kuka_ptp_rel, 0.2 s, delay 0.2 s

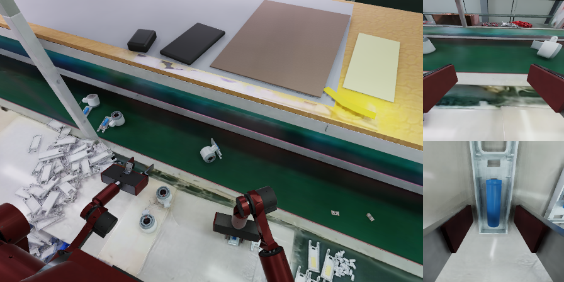R joints 137 -104 -126 -73 20 119 34, 362 -37 14, -1 0 -100, 17 -99 0, 54. L joints -63 -92 105 -131 25 39 -18, 463 426 79, 93 1 -37, 2 -100 2, 92. Camera 84 -66 952, 56 25 -79, 40 -91 0

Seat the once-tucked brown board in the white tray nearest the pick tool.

R: PTP_REL {A1 0.71, A2 -0.29, A3 0.63, A4 -0.76, A5 0.09, A6 1.55, A7 0.06}
R: GRIP(54.4)
